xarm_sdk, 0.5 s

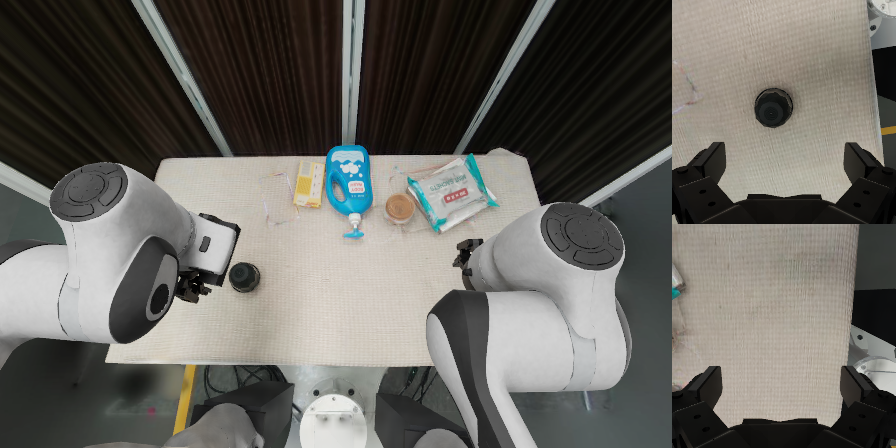R 340 -207 300, 4 -3 -100, -99 -15 -3, 85. L 336 255 303, 4 -1 -100, -99 12 -4, 85. Camera 205 12 908, 37 4 -93, 10 -99 0
right.set_servo_cartesian([340.3, -207.4, 299.8, -178.2, -2.0, -81.6])
right.set_gripper_position(849)
left.set_servo_cartesian([336.2, 255.0, 302.6, -177.9, -0.2, -96.6])
left.set_gripper_position(849)

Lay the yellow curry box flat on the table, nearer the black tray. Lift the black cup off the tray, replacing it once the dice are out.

right.set_servo_cartesian([425.8, -73.9, 222.5, -174.3, -14.6, -49.2])
left.set_servo_cartesian([355.0, 265.9, 202.9, -179.7, 0.0, -132.2])
